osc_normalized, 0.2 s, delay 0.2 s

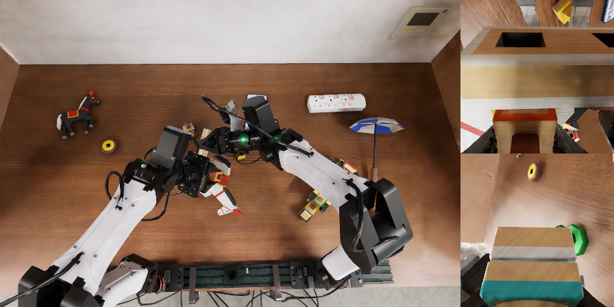R 330 79 177, 11 87 -48, 26 -50 -83, 31. L 251 56 157, 21 -60 -77, 83 -31 47, 31. Camera 14 29 860, 39 -2 -92, -2 -100 1

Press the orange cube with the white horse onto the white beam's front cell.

[0.000, 0.002, 0.001, 0.000, 0.000, 0.000, 1.00, 0.005, -0.010, 0.005, 0.001, -0.003, -0.013, 1.00]
